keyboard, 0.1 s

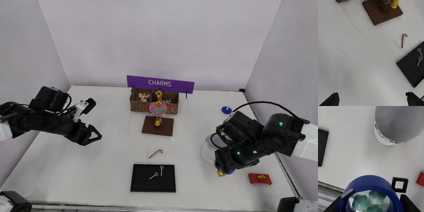R 235 535 321, -12 95 28, 96 4 28, 68. L -237 509 421, 47 78 42, 80 -18 -57, 84. Camera 691, 1 67 75, 100 -2 0

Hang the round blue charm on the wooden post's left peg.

R> d6 r6 w12 i1 q1 x13 L> d13 r2 w1 i2 e1 l2
